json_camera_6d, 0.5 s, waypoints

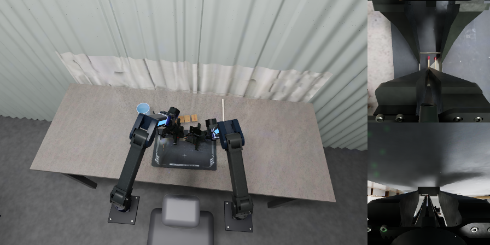R 22 96 1251, -84 16 52, -13 87 -48, 31. L -4 88 1249, 44 49 75, -14 87 -48, 1. Camera 1161, 0 -48 -88
{"right": {"position": [0.022, 0.096, 1.251], "rotation": [0.534, 0.467, 0.705, -0.130, 0.869, -0.477], "gripper": 0.031}, "left": {"position": [-0.004, 0.088, 1.249], "rotation": [0.887, -0.109, -0.449, -0.137, 0.866, -0.480], "gripper": 0.001}}

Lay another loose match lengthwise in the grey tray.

{"right": {"position": [0.022, 0.096, 1.251], "rotation": [0.535, 0.467, 0.704, -0.130, 0.869, -0.478], "gripper": 0.021}, "left": {"position": [-0.006, 0.085, 1.248], "rotation": [0.891, -0.099, -0.443, -0.137, 0.871, -0.471], "gripper": 0.000}}
